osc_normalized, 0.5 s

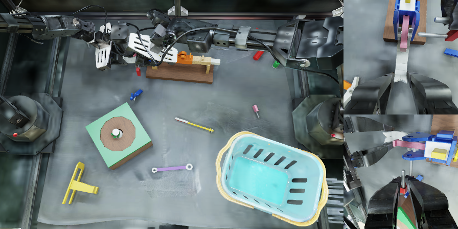R 175 116 102, 7 51 -86, -5 -86 -51, 4. L 227 177 35, 1 -54 -84, -100 -1 0, 19. Camera -248 -5 862, 32 2 -95, 2 -100 -2

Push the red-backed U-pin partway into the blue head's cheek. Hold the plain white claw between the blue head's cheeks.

[0.000, -0.005, -0.030, 0.002, 0.000, -0.004, 1.00, -0.001, -0.004, -0.003, 0.000, 0.000, 0.000, 1.00]
